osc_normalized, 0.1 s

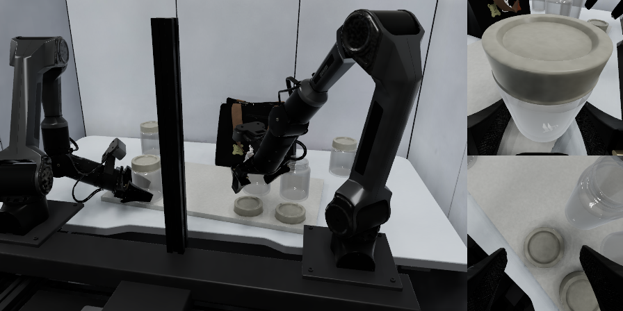R 228 -106 93, 37 39 -84, 70 -71 -2, 89. L 252 169 38, 37 -82 -44, -91 -42 2, 75. Camera -576 -188 487, 92 14 -38, 16 -99 1

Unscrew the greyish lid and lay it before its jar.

[0.000, 0.000, 0.000, 0.000, 0.000, 0.000, -0.79, -0.003, -0.001, 0.030, 0.000, 0.000, 0.000, -0.24]
